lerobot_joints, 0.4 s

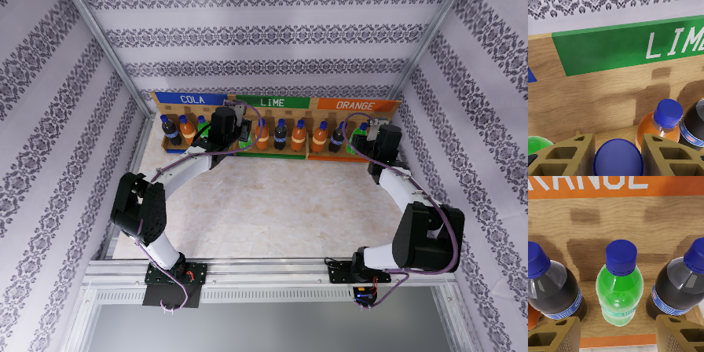R joints -8 83 50 4 -1 -1, 432 -361 173, 87 -10 -49, -11 -99 1, 47. L joints -25 99 73 3 -8 -4, 484 84 216, 87 -28 -41, -31 -95 0, 29. Camera -104 1 848, 49 1 -87, 0 -100 -1
{"right_j1.pos": -8.2, "right_j2.pos": 82.6, "right_j3.pos": 49.9, "right_j4.pos": 3.8, "right_j5.pos": -1.2, "right_j6.pos": -1.0, "right_grip.pos": 49, "left_j1.pos": -25.1, "left_j2.pos": 99.5, "left_j3.pos": 73.0, "left_j4.pos": 3.2, "left_j5.pos": -8.0, "left_j6.pos": -4.2, "left_grip.pos": 30}

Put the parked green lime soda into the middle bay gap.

{"right_j1.pos": -8.5, "right_j2.pos": 83.6, "right_j3.pos": 52.7, "right_j4.pos": 4.7, "right_j5.pos": -1.8, "right_j6.pos": -0.5, "right_grip.pos": 50, "left_j1.pos": -22.5, "left_j2.pos": 109.5, "left_j3.pos": 82.2, "left_j4.pos": 6.3, "left_j5.pos": -8.5, "left_j6.pos": -4.5, "left_grip.pos": 0}
